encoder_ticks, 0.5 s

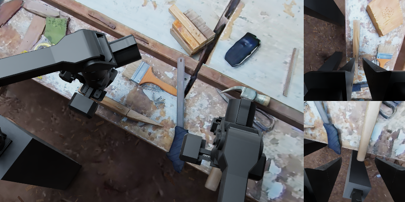R joints 18 95 80 -75 -1 0, 278 -215 132, 0 1 -100, 32 -95 -1, 68. L joints -34 103 90 -78 0 -131, 273 121 134, -1 0 -100, 99 12 -1, 15. Camera 105 -142 1040, 22 15 -96, 56 -83 0
2256,3128,2962,1192,2039,2047,68,1661,3222,3076,1166,2054,555,15

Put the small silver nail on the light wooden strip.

2256,3128,2962,1192,2039,2047,68,1668,3218,3081,1158,2054,561,15
